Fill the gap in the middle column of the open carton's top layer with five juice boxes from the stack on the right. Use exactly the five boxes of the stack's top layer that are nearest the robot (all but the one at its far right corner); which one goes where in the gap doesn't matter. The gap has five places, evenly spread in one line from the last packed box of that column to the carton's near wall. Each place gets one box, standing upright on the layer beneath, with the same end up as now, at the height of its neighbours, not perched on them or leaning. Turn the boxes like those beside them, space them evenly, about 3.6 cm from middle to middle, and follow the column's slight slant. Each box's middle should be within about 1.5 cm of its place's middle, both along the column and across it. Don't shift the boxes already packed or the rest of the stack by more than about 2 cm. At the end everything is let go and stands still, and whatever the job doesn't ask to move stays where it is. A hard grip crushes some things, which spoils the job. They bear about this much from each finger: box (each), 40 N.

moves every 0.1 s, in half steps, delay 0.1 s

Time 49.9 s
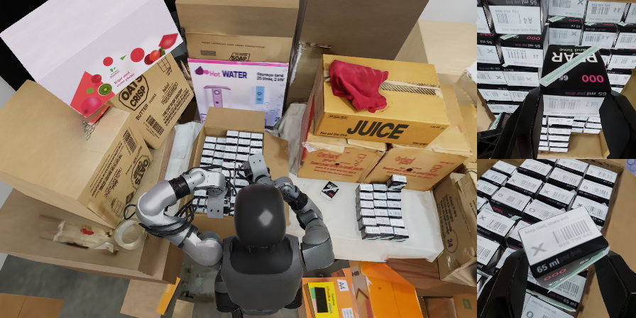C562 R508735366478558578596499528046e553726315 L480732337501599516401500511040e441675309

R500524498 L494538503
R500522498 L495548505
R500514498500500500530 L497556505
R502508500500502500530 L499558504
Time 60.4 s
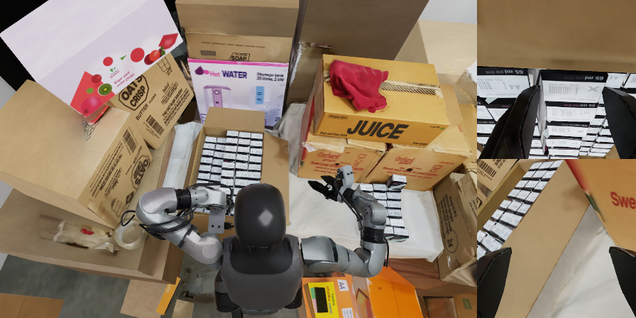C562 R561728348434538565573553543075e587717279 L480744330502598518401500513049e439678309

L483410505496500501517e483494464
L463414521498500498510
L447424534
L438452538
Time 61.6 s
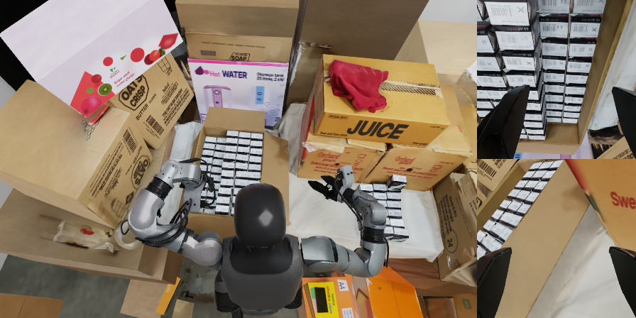C562 R561728348434538565573553543075e587717279 L464724340501599516401499512066e436678302

hold
hold
hold
hold
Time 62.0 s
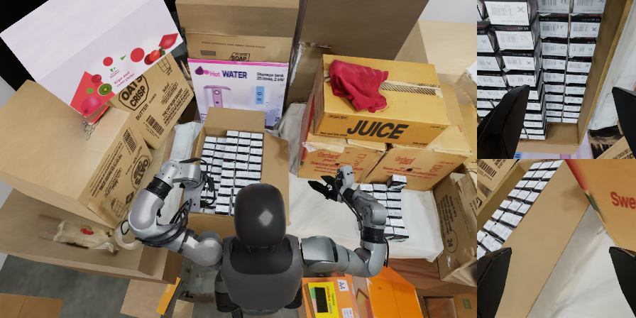C562 R561728348434538565573553543075e587717279 L464724340501599516401499512066e436678302

hold
hold
hold
hold
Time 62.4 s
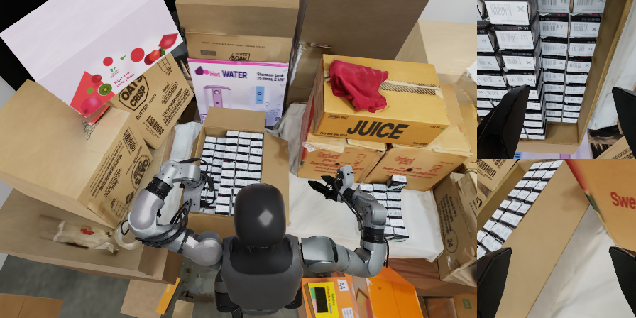C562 R561728348434538565573553543075e587717279 L464724340501599516401500512066e436678301

hold
hold
hold
hold
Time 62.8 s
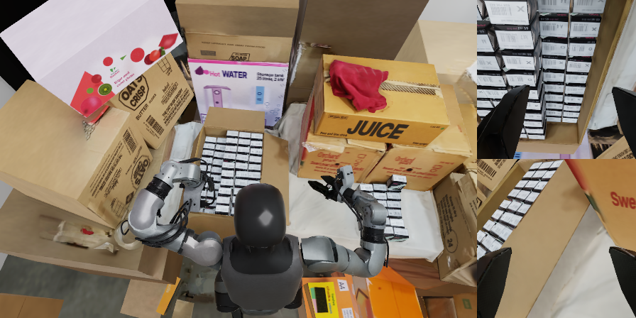C562 R561728348434538565573553543075e587717279 L464724340501599516401500512066e436678301

done
